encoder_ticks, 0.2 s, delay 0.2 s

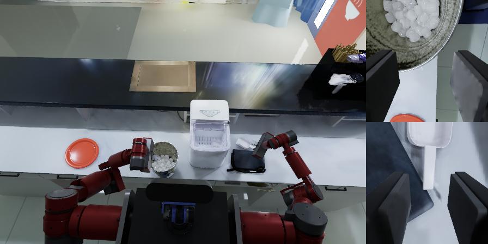R joints 144 -61 42 66 -139 76 -37, 508 -446 108, 39 -3 -92, 81 -48 35, 28. L joints -125 -101 157 -117 -31 134 3, 330 185 251, 11 1 -99, -99 3 -11, 39. Camera -92 -16 1285, 55 3 -84, 4 -100 -1
3687,1352,2530,2805,471,2912,1631,28,625,904,3831,717,1691,3575,2088,39

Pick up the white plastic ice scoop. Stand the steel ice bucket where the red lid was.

3687,1352,2530,2805,471,2912,1631,27,644,809,3902,751,1704,3590,2009,40
